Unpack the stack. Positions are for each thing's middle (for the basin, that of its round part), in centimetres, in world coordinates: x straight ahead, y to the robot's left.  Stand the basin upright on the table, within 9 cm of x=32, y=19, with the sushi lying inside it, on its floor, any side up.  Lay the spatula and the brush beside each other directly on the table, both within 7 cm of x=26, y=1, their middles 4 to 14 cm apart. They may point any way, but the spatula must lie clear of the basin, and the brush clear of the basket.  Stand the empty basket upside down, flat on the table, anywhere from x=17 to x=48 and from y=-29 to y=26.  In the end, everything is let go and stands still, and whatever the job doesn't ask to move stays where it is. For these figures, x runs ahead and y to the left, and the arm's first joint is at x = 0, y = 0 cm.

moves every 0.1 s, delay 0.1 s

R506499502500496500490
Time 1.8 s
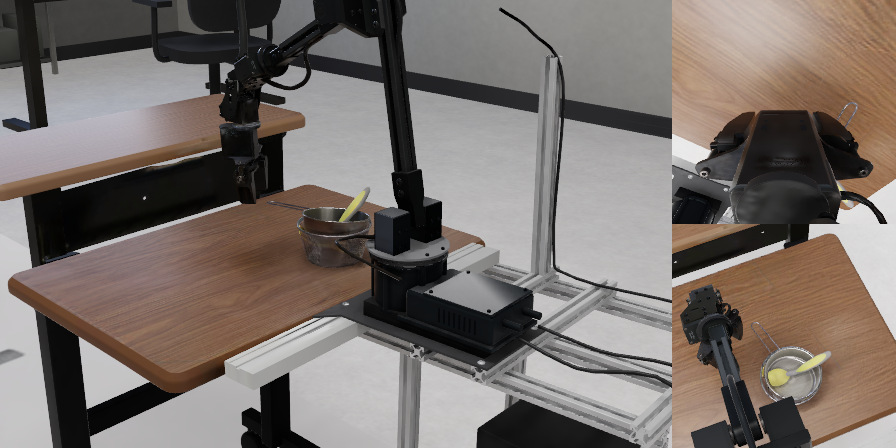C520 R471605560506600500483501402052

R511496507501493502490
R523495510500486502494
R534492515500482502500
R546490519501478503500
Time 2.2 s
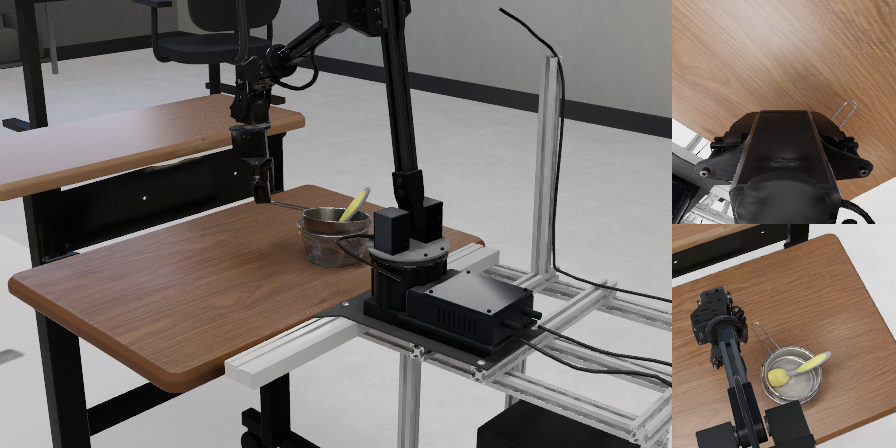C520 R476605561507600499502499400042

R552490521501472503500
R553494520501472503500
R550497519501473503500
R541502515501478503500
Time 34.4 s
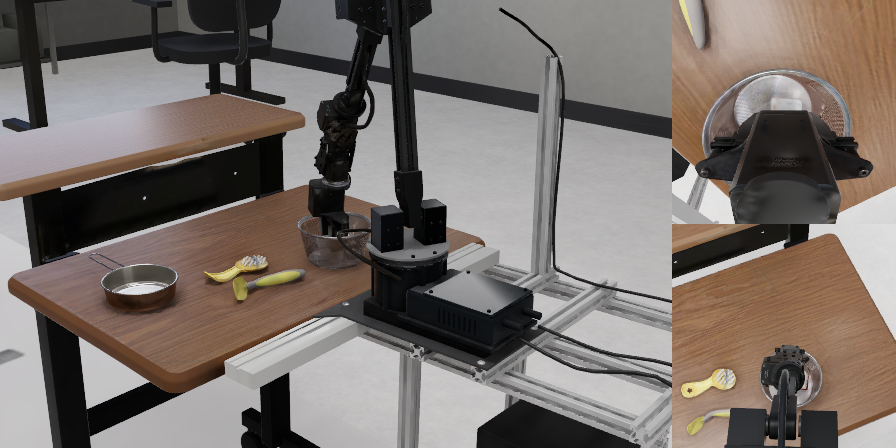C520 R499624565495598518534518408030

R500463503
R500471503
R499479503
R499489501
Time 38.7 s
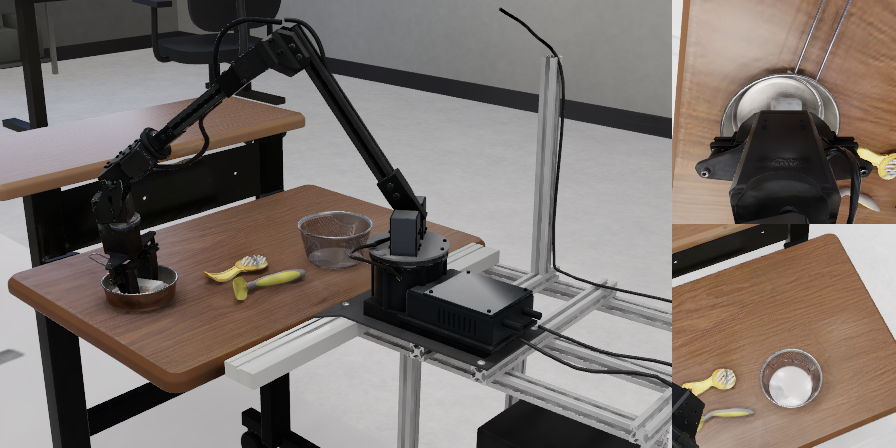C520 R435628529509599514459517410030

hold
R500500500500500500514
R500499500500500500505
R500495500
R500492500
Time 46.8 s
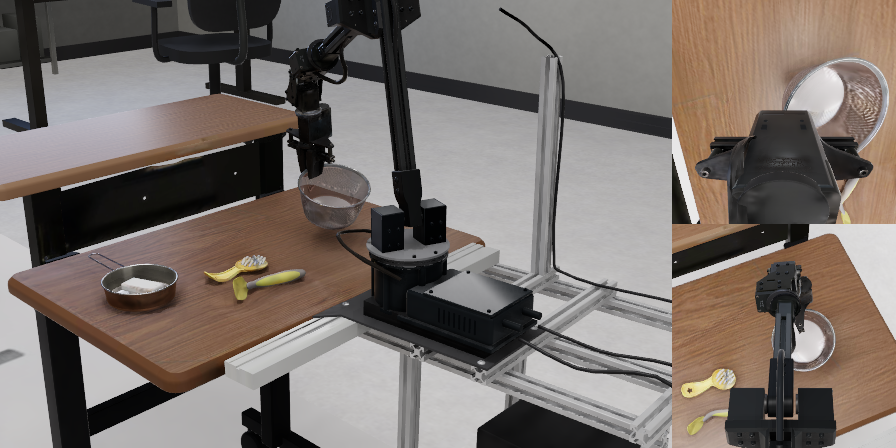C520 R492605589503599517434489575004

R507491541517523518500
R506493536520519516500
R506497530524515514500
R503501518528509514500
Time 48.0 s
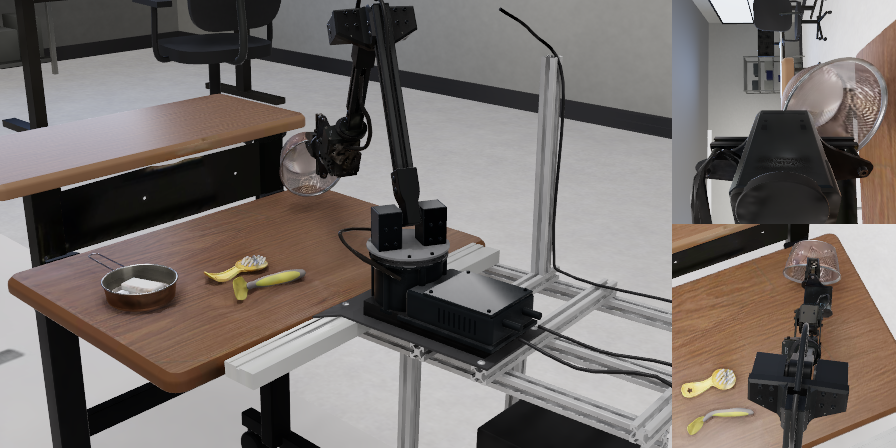C520 R490597613470499595500400499004

R501517501518500505500
R500517500511500503500
R501519499505500501500
R500517499
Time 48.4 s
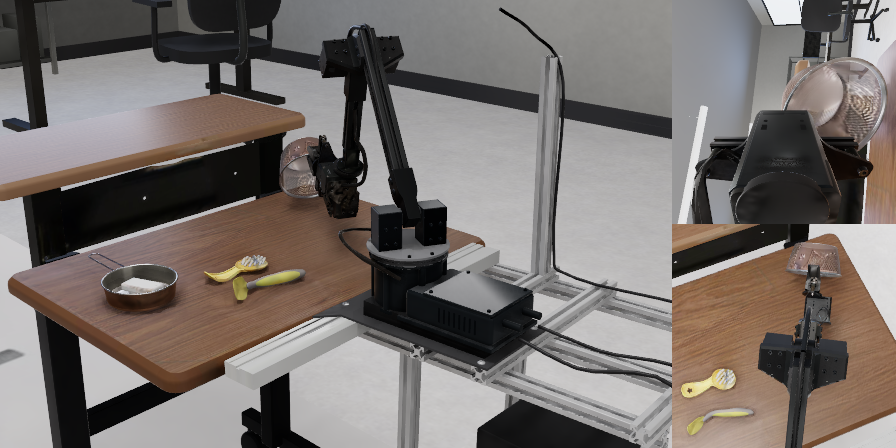C520 R491602614472476593507403477004

R500514499
R500510498
R501509498
R501508498
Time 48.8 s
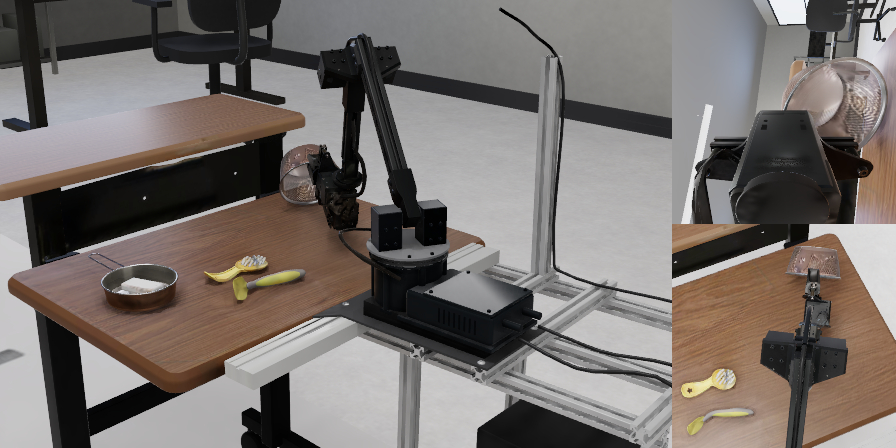C520 R491605614472473592508404474004

R500507498
R500507498
R500507498
R501507498
R501506498
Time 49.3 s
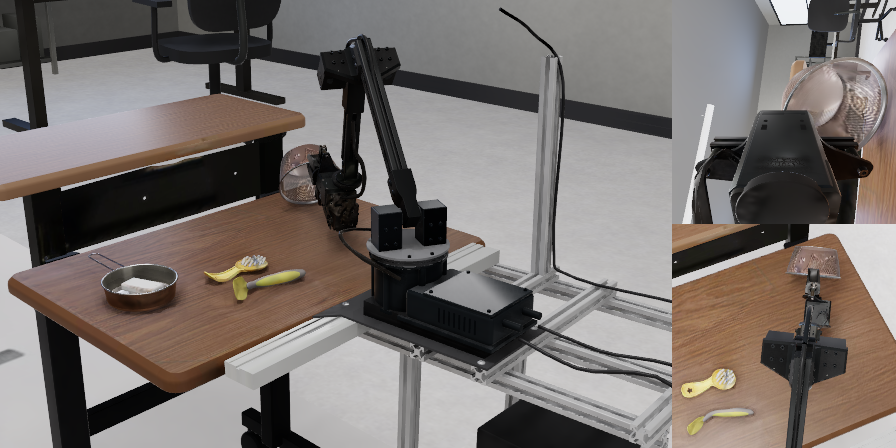C520 R491605614472472592508404474004

R500506498
R500504499
R500503500
hold
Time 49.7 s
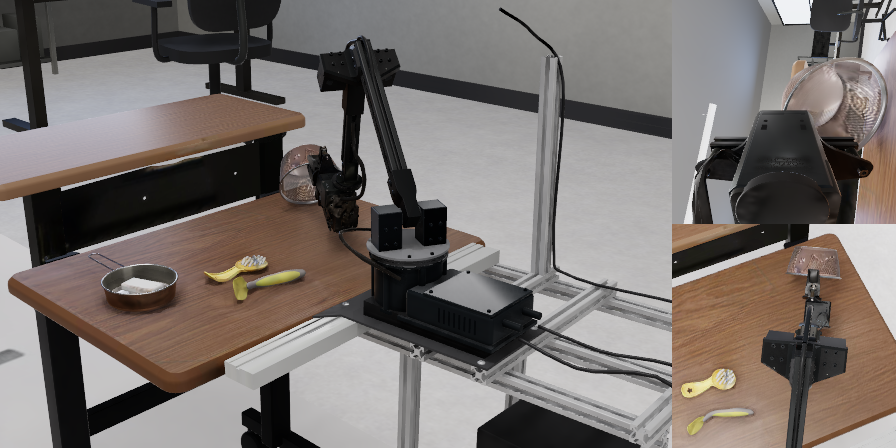C520 R491605614472471592508404472004

R500502500
R501503498498500499514
R502505496495500499513
R502508493491500498508
R502505492490500497500
R502503491490500497500
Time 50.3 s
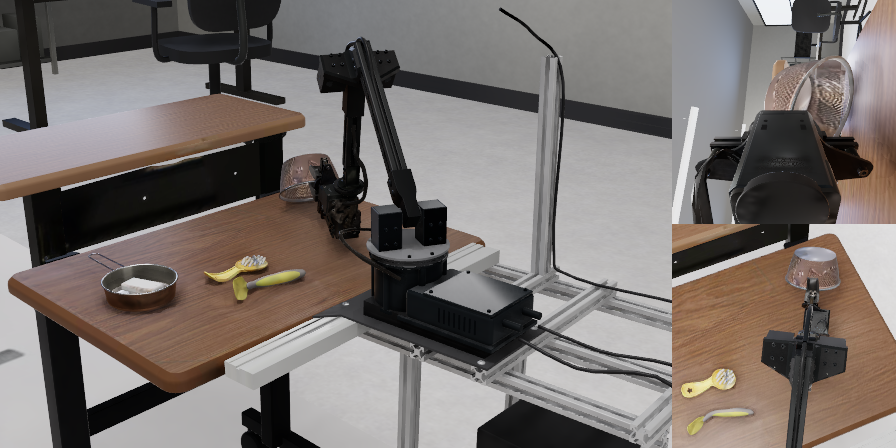C520 R492611611471482594505402483016

R502501492491500498500
R502502493492500498500
R502501495494500498500
R501501497496500499500
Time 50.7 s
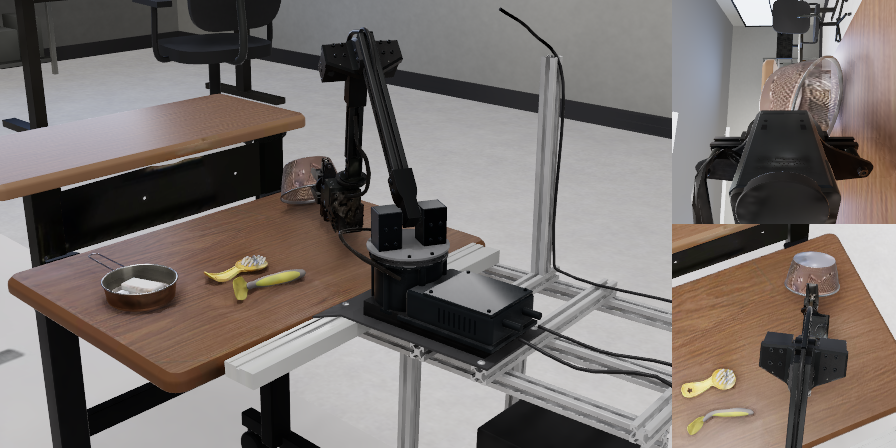C520 R492612609471492595502400493018

hold
hold
hold
R500500499498500497533
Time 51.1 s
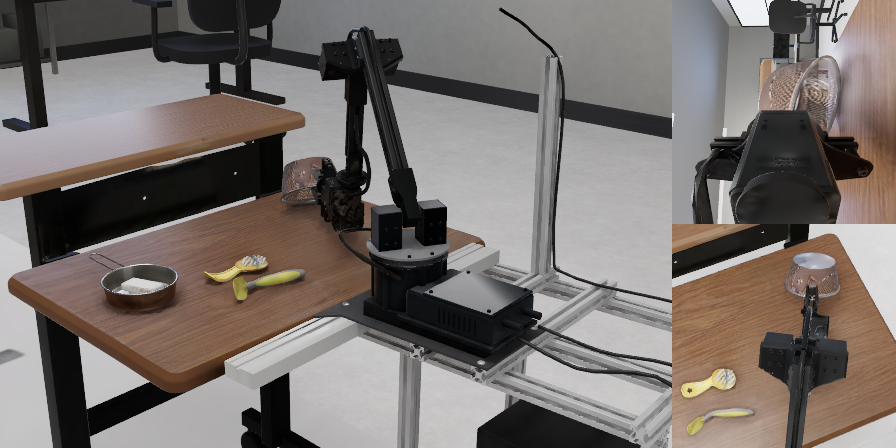C520 R493612608471494596502400494018

R499500498497500494533
R496496498498499489521
R494498496496498483505
R492495495498496479500
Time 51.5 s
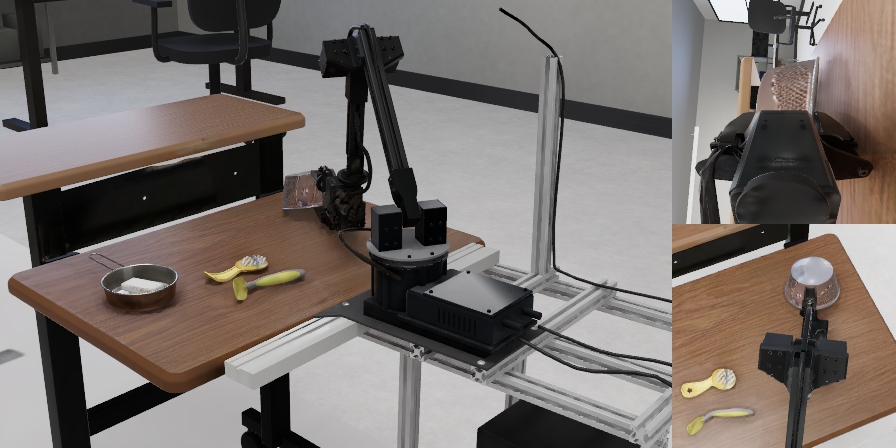C520 R493616606472508596487401504050

R491496494499494475500
R488499494500493473500
R486502494501491472500
R487502494504490472500
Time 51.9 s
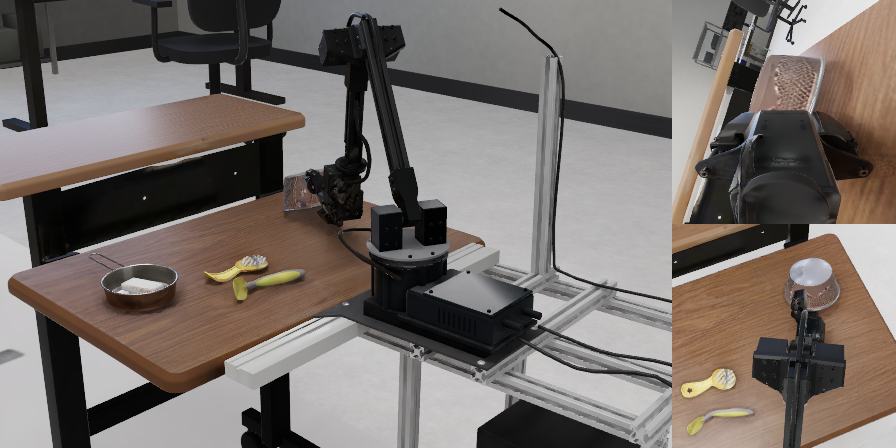C520 R491618604471522593449414505051

R487501495506489471500
R487503495505488471500
R488504495505488471500
R489504494506487470500
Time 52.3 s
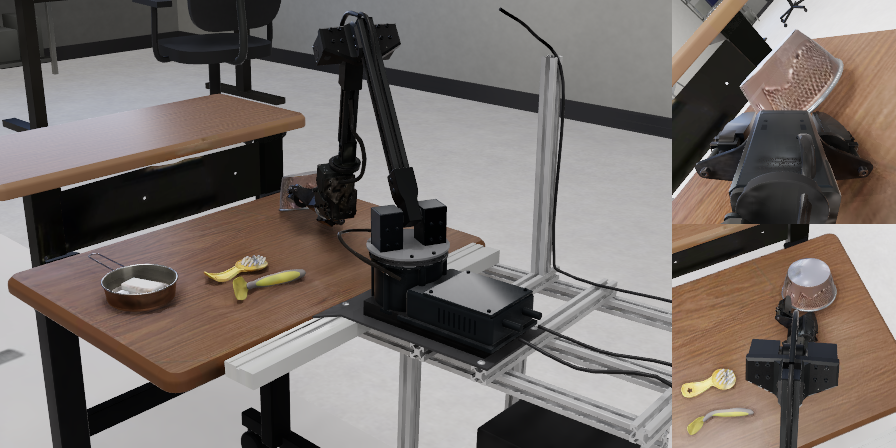C520 R488622601468532589417445490051

R490504494506486470500
R491503494501488474500
R492501494497489478500
R495496493490492484500
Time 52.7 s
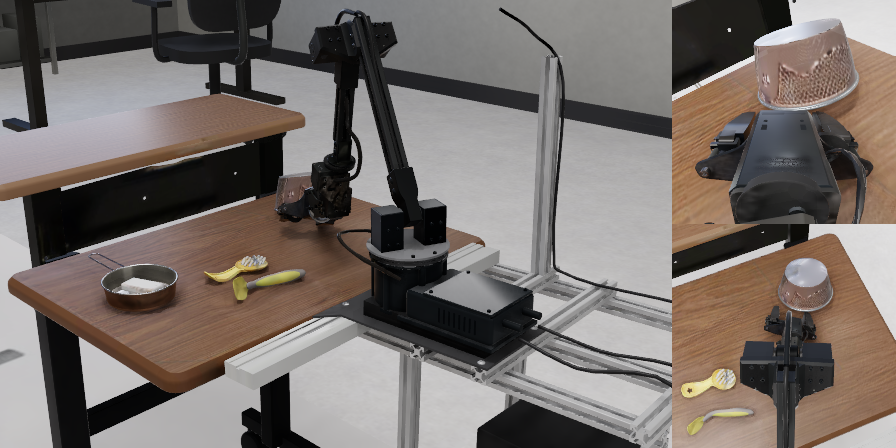C520 R486626598468544584405484472051

R497494491484495488500
R499489489483497491500
R500485488483499494500
R501478486487500496500
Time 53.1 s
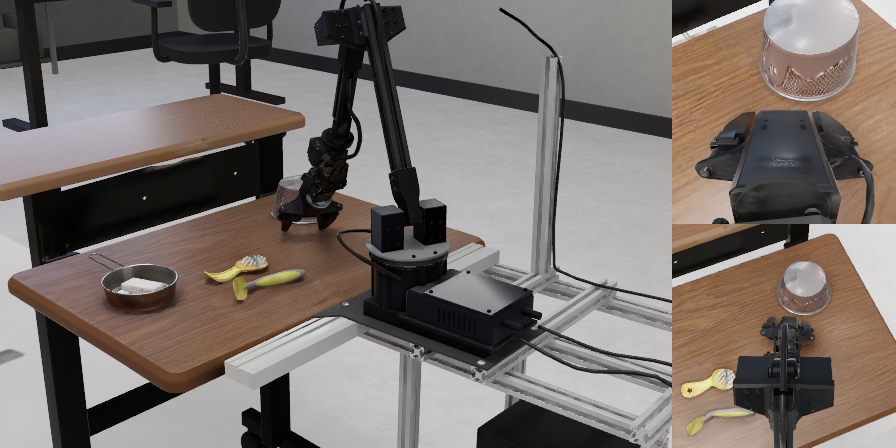C520 R487627592475571566405495469051

R501472486491500497500
R500464486494499498500
R500458486497499499500
R500456489498499501500
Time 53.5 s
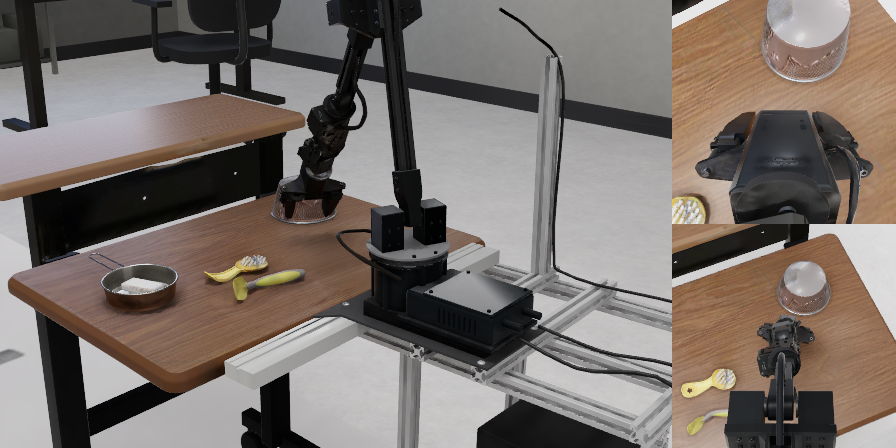C520 R489618585481582554404497471051

R500458492
R500468495502500501500
R499476498
R499486500
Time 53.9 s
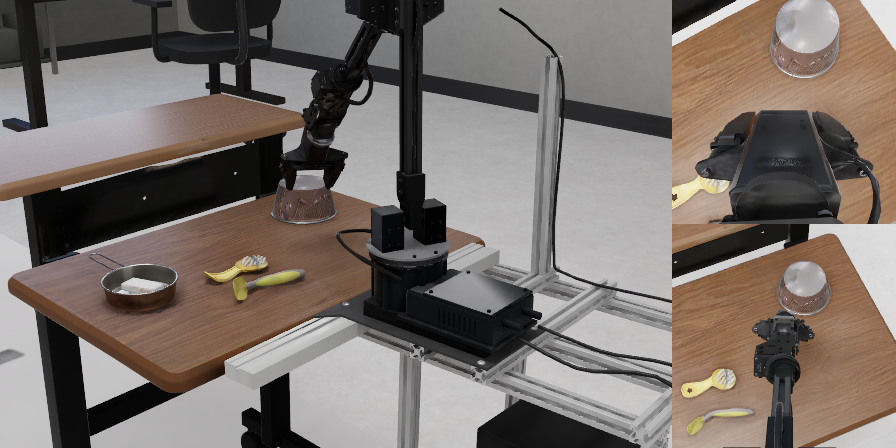C520 R490606580481584550405496470051

R498491502
R498494502
R498494502
R498494502
R498495502
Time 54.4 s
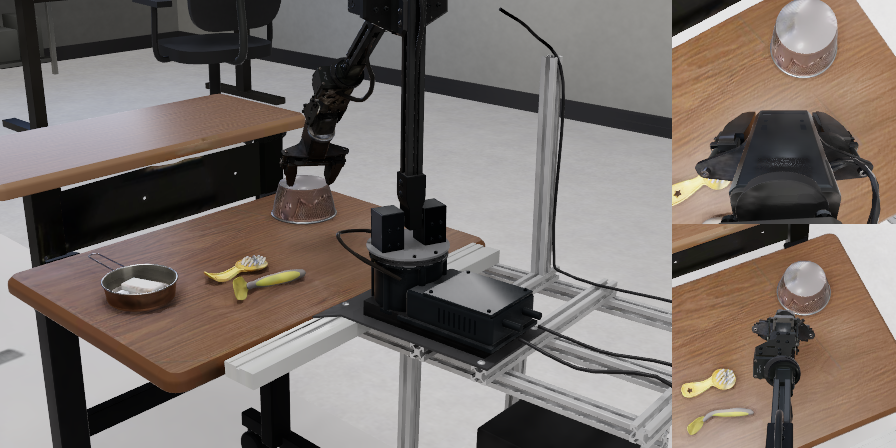C520 R490604580481584550405496470051

R498496502
R499497501
R499498501
hold
